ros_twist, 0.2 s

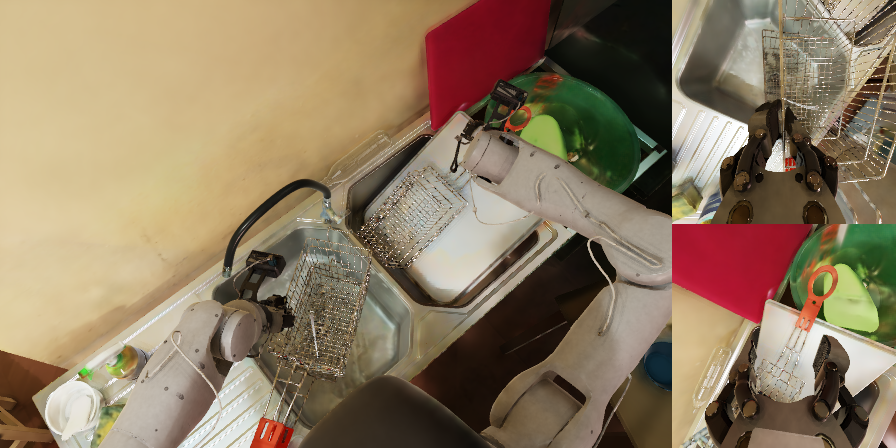R 461 -672 339, 43 -62 -66, -88 -44 -16, 83. L 419 -64 318, 5 -47 -88, -79 -56 26, 3. Camera 169 12 1305, 31 -25 -91, -63 -78 0

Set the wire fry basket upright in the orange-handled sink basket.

right_twist: {linear: {x: -0.007, y: -0.108, z: -0.075}, angular: {x: 0.17, y: -0.05, z: -0.55}}
right_gripper: {position: 0.085}
left_twist: {linear: {x: 0.035, y: -0.017, z: -0.054}, angular: {x: 0.08, y: -0.33, z: -0.02}}
left_gripper: {position: 0.000}
